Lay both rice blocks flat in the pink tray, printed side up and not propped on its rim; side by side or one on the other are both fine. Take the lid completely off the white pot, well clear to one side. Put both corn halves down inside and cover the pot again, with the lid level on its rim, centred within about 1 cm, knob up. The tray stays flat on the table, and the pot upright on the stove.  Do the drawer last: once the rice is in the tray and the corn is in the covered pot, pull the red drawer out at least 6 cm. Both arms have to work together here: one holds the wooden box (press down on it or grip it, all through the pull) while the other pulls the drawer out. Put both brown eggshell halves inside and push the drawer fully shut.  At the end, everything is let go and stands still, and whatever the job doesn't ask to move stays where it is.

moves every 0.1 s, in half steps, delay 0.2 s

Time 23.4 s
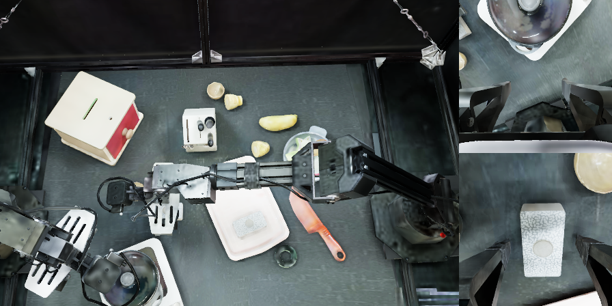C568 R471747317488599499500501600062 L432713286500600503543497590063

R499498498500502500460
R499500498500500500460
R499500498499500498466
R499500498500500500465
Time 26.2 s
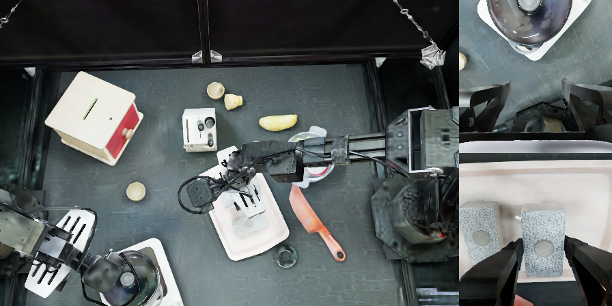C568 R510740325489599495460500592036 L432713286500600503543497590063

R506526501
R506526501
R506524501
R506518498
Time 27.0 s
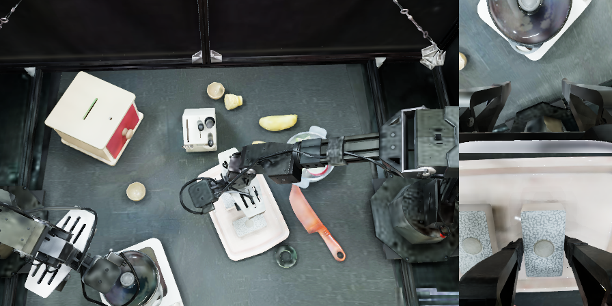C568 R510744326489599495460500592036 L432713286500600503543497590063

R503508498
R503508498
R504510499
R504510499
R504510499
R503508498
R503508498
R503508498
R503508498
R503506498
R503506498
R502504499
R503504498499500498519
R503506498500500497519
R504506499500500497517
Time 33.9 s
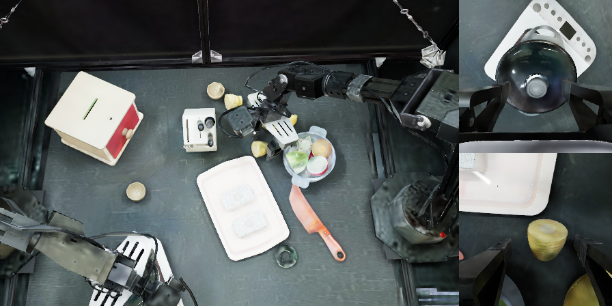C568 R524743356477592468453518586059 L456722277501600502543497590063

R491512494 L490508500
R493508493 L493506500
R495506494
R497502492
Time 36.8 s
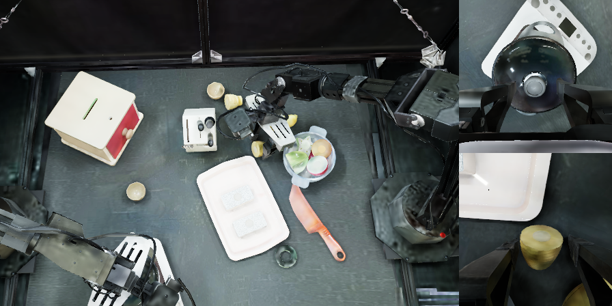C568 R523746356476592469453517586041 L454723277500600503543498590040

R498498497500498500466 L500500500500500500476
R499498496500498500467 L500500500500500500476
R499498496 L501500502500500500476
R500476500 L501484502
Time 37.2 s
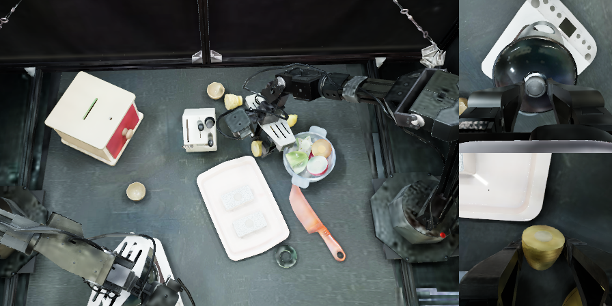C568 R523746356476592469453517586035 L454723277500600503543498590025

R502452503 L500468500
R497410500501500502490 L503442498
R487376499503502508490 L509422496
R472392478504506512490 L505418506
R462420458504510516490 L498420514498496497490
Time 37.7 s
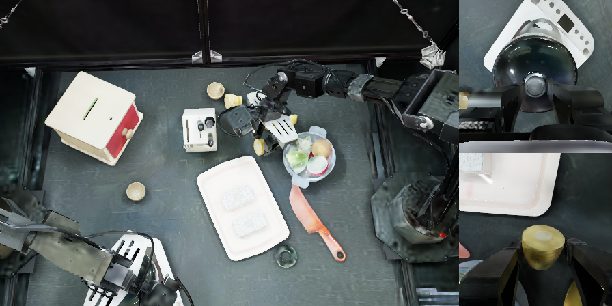C568 R524738355477592467453519586034 L453718277498600503543498590025

R451440439504510519490 L495422523498496497490
R463458452503506515490 L500444520498496497490
R467466450502508513490 L495466533498488494490
R463466445502512513490 L487482547499480496490
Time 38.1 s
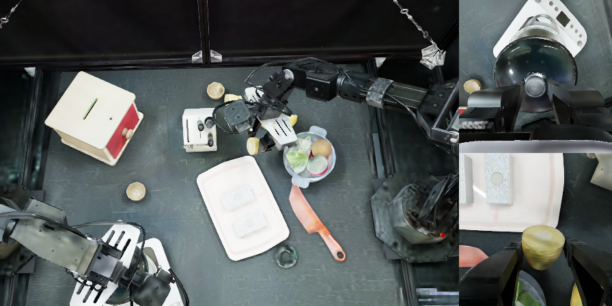C568 R518726348468590470456514589034 L451707280498600504542497591025

R454462432503512518490 L477490561499474498490
R464470447502506513490 L482496550500478500490
R465470448501508514490 L479502550500478500490
R461468446502510516490 L474508553500476500490
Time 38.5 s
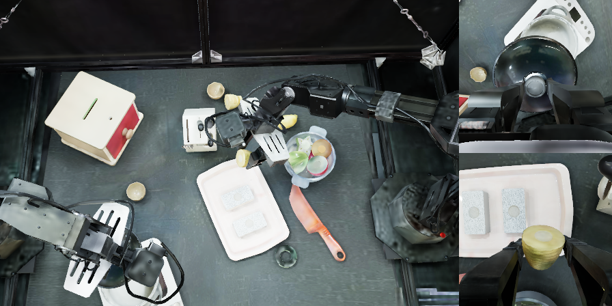C568 R513721340461588473461511591034 L449703286500600503534497594025

R455462434501512519490 L471508563500472500490
R466470446502506513490 L481508548500478500490
R463470448502508513490 L481508548500480500490
R457470447502510516490 L475510555498476501490
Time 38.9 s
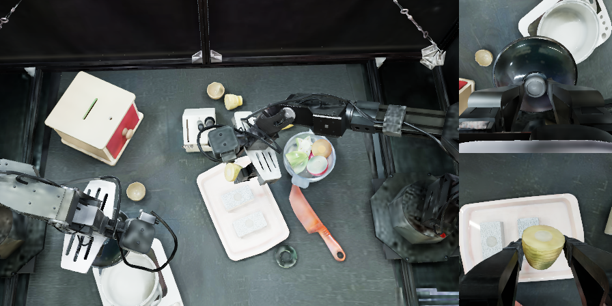C568 R507717331452584476466507594034 L445704295500600503521497598025

R450466437504510519490 L472510564498472501490
R462470451503508515490 L479508547500478500490
R459470453503506515490 L478508545500480500490
R449468453503508515490 L475510550498478501490
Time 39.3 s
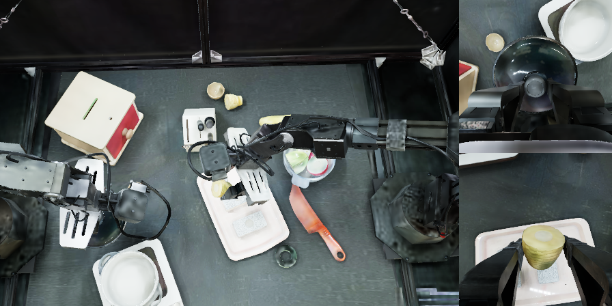C568 R500714320444580480471504596034 L440705305499600503506497600025

R435464441503508518490 L471510563498472501490
R447472454502504513490 L481508548500480500490
R447478454503500508490 L484506536500486500490
R437478454502500506490 L485508531500488503490
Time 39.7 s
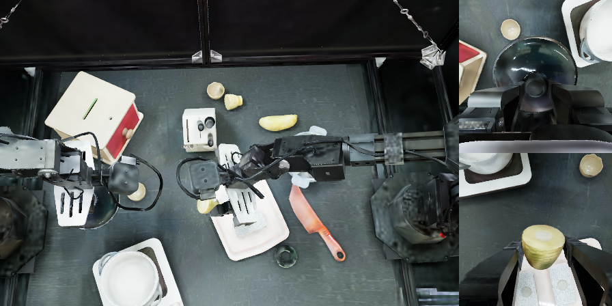C568 R494711312439577483476503597034 L436706313499600502494498600025

R429476443502498506490 L486508535498486501490
R446480453502498506490 L489506525498490501490
R444482456 L495504514
R434482456 L499504506
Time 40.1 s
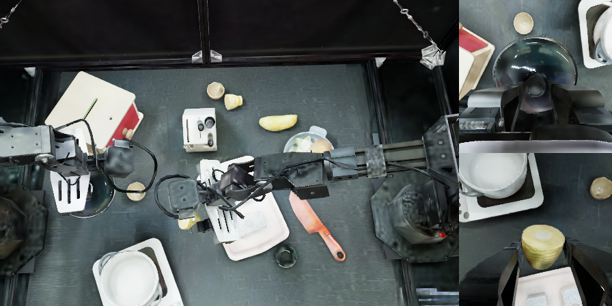C568 R484709303437576484477502597034 L433707319499600502484497599025

R425484448 L500504503
R444482456 L500504503
R442480458 L500504503
R435480453 L501504504
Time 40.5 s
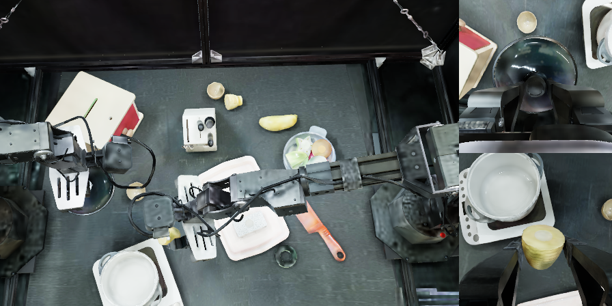C568 R475709297437576484477502597034 L432707320499600502483497599025

R427480447 L500504503
R444480456
R444480456
R436480455
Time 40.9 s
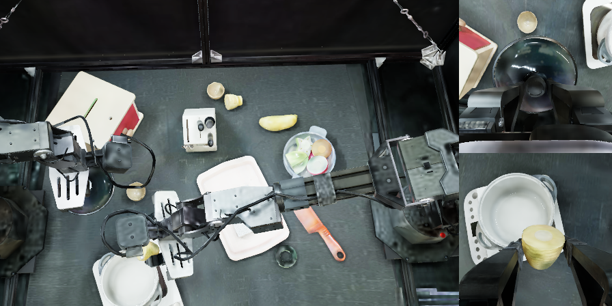C568 R466710289438577484477502597034 L432707320499600502483498599025

R427482449
R448480459
R458492466500498507490
R458508469500500507490
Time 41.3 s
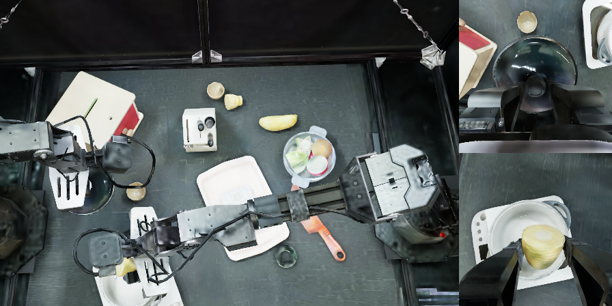C568 R455711282438577484477501597034 L432707320499600502483498599025

R467522475
R478526479499500506490
R485528486499500508490
R489530491499500508490
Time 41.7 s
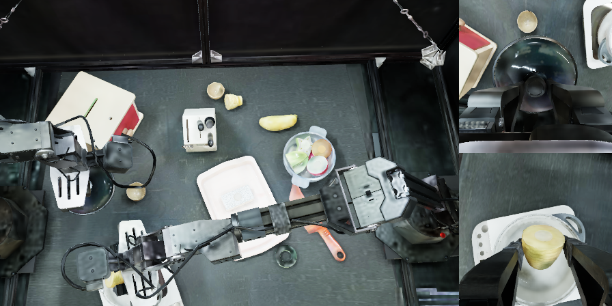C568 R450718278438577484476501597034 L432708320499600502483498599025

R493518493
R497516492
R495516494
R497518492
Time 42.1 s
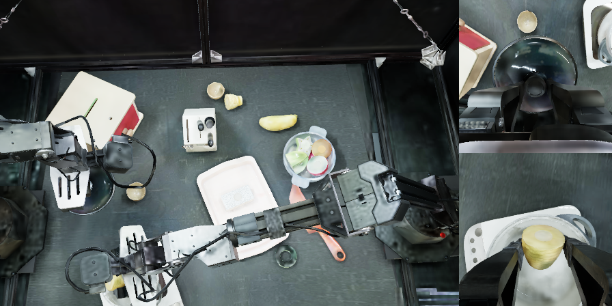C568 R449725277437576484477501597034 L432708320499600502483498599025

R497508492
R496504495
R494500492
R495502494
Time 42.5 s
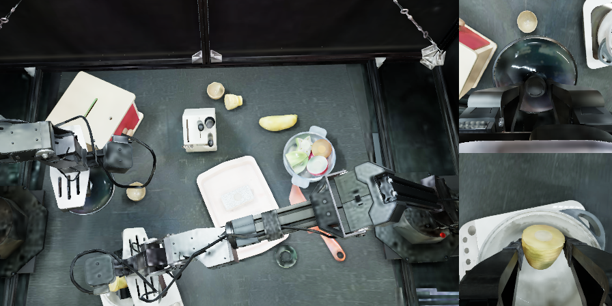C568 R449730277437576484477501597034 L432708320499600502483498599025

R497500492
R497498492
R494498492
R497494492
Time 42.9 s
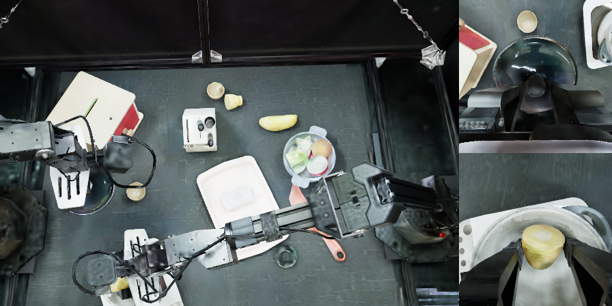C568 R449734277437576484477501597034 L432708320499600502483498599025

R497486492
R495484494
R497482492
R497482492
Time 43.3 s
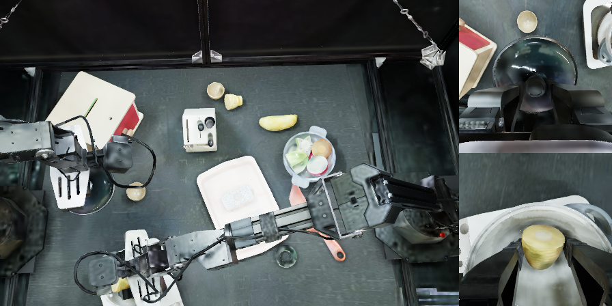C568 R449735277437576484477501597034 L432708320499600502483498599025

R495482494
R495482494
R496482491
R495482494
R495482494
R495482494
R497482492
R495482494
R495482494500498503514
R495482494500498503511
R494482492500500503508
R495484496
R495484496
R494482492
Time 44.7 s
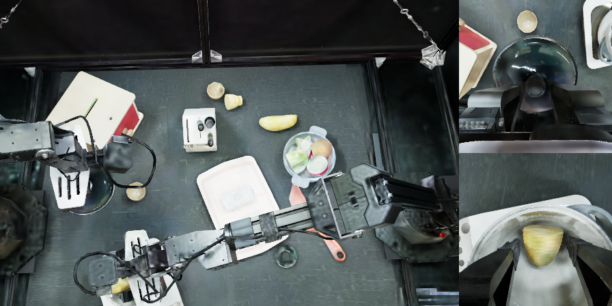C568 R449735277438576484477501597043 L432708320499600502483498599025

R494460492500498507500
R494436495499500508500
R494388495498500514500
R491342494497500520500
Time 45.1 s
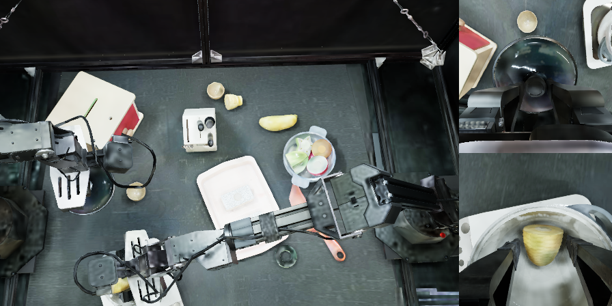C568 R449735277438577484477501597043 L432708320499600502483498599025

R514330509496500518500
R541340527496502515500
R561386540499504508500
R566430551500506503500
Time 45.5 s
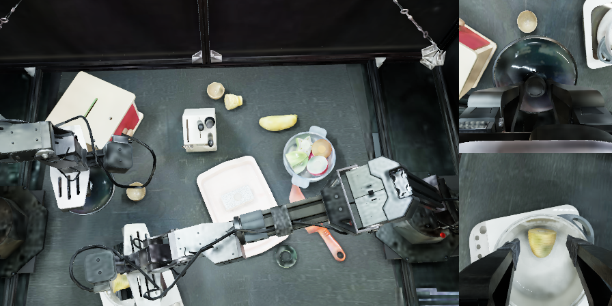C568 R452719277435574483476502597043 L432708320499600502483498599025

R567454555500506500500
R548460542
R548460539501504502505
R556462541501504502505
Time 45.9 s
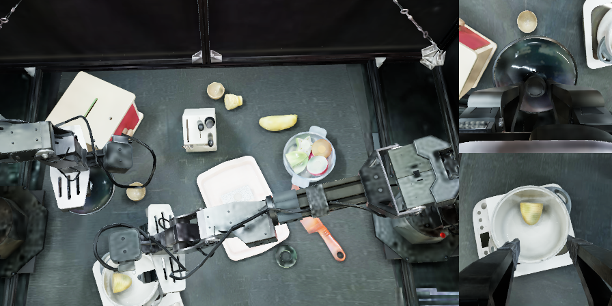C568 R463711284436575484478502598043 L432708320499600502483498599025

R564462548500504500500
R546466541
R548470542500506500500
R558470542502506499500
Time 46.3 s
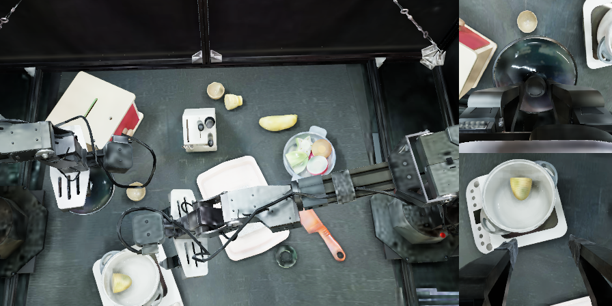C568 R474708291438577486481502598048 L432708320499600502483498599025

R567470548
R550474538500504500500
R548476542500504500500
R555480546502504499500
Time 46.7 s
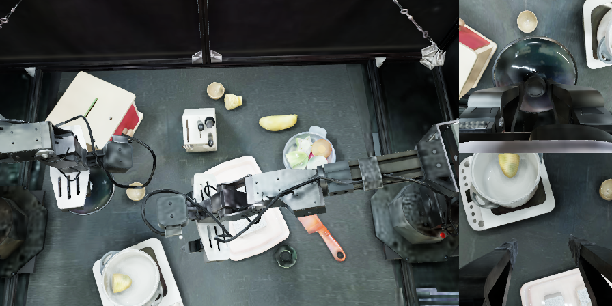C568 R484706298440579488483503599048 L432708320499600502483498599025

R563480553502506496500
R546482543
R542488548502504499505
R544494557500504497505
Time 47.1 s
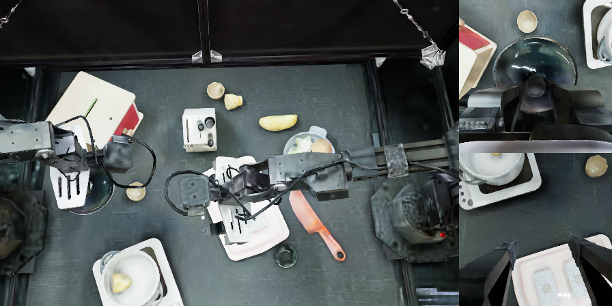C568 R493704304442581489485503599048 L432708320499600502483498599025

R547496569500506497500
R534496557500506497500
R526502557500506497500
R524510564500504497500
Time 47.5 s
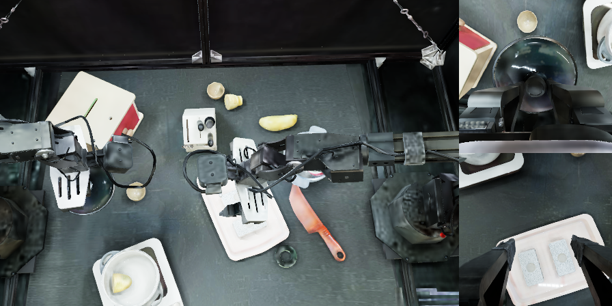C568 R501704315445583491488502599052 L432708320499600502483498599025

R524514579500506497500
R518508563500506497500
R510510562500506497500
R506518563502504496500
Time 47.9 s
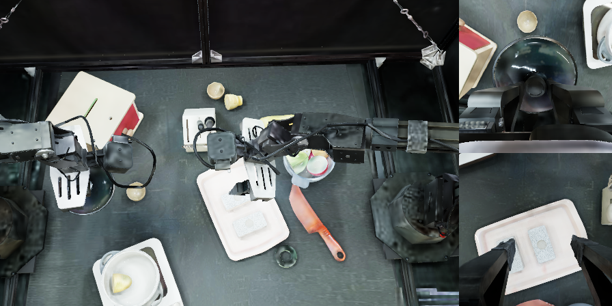C568 R506707326447584493490502599052 L432708320499600502483498599025

R504526578501506494500
R501520563499506496500
R497516564500506497505
R491516570502504499505
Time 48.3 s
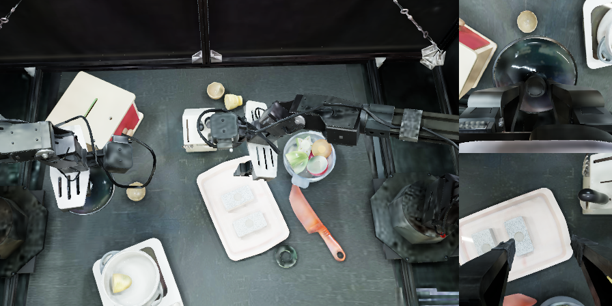C568 R508710335450586494491502600052 L432708320499600502483498599025

R491520580502504496500
R495514568500506497500
R493512566502506499500
R491516570503504498500
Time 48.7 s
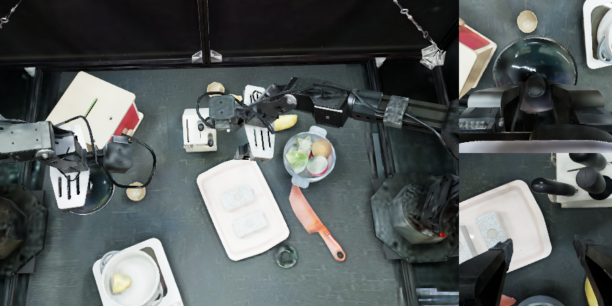C568 R509716348453588495494503600057 L432708320499600502483498599025

R492520582502506496500
R495512568502506499500
R496512567503506498500
R494516571503504498500
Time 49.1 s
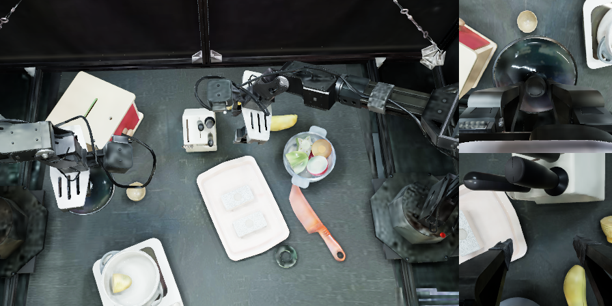C568 R508720357456590496496502600057 L432708320499600502483498599025

R494520581502504496500
R496512570
R496514567503504498505
R497520561503504498505
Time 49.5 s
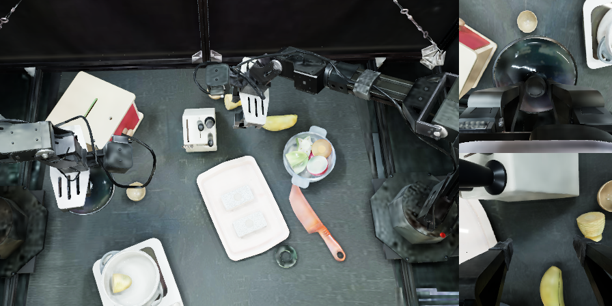C568 R509725368459591497499503600057 L432708320499600502483498599025

R496518560503504498500
R499516553
R497504544504502499500
R497506534
